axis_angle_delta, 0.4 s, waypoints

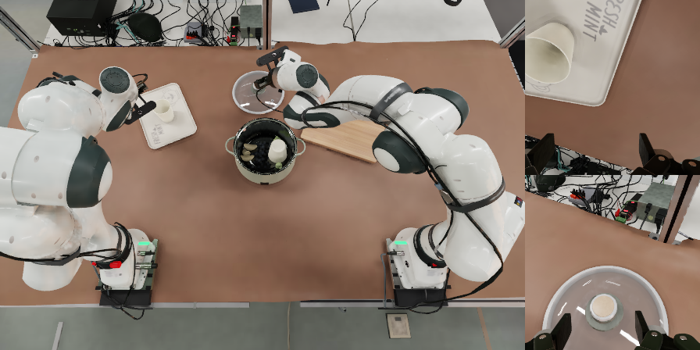R 670 19 145, 60 36 -72, 51 -86 0, 70. L 544 545 188, 44 37 -82, -65 76 0, 89. Camera -89 25 1037, 35 1 -94, 0 -100 -1

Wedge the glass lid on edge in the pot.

right position: 0.9 0.7 -1.0; rotation: 0.44 -0.62 0.65 0.4; gripper: 7.0
left position: 0.0 0.0 0.0; rotation: 0.64 -0.51 0.58 0.2; gripper: 8.9
